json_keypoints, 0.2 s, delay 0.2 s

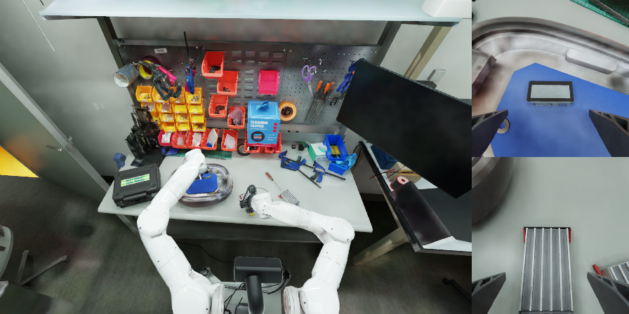R 500 0 63, 54 18 -82, 32 -95 0, 76. L 607 318 139, 37 20 -91, 47 -88 0, 78. Camera -93 56 1112, 66 3 -75, 3 -100 0
{"right": {"points": [434.4, -22.3, 161.2, 484.4, 45.4, 63.0, 515.1, -45.9, 63.0]}, "left": {"points": [561.9, 293.8, 247.5, 629.7, 274.4, 138.7, 583.3, 361.0, 138.6]}}

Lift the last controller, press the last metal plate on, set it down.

{"right": {"points": [434.3, -22.2, 161.1, 484.3, 45.3, 62.7, 515.0, -46.1, 62.8]}, "left": {"points": [575.2, 300.8, 221.5, 642.7, 281.2, 112.4, 595.5, 368.6, 112.6]}}
